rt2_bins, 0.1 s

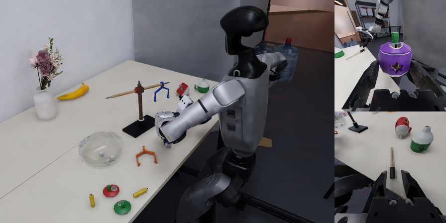R 159 -343 36, 75 45 -49, 47 -88 -9, 31. L 135 -9 105, -58 -81 -10, -81 59 -4, 60. Camera -264 889 718, 46 -72 -52, -84 -54 0

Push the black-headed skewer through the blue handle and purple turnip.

0 129 128 125 127 129 128 161 128 128 128 128 128 128 120
